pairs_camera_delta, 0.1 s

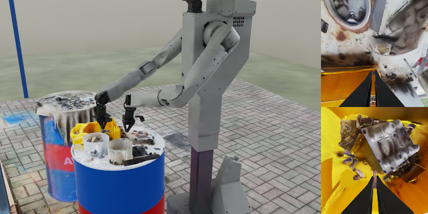R -385 141 2047, 0 94 35, -80 21 -56, 7. L -220 153 2013, -17 94 31, 30 34 -89, 6. Base. Camera 900, 0 -94 -34

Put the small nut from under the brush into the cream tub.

R: position x=-8 y=-14 z=-2 rotation rx=-0.2 ry=-0.2 rz=+0.8 grip=-4 | L: position x=-7 y=-8 z=-12 rotation rx=+0.1 ry=-0.8 rz=+0.3 grip=-4 | base forward=+0 left=+0 turn_left=+0.0
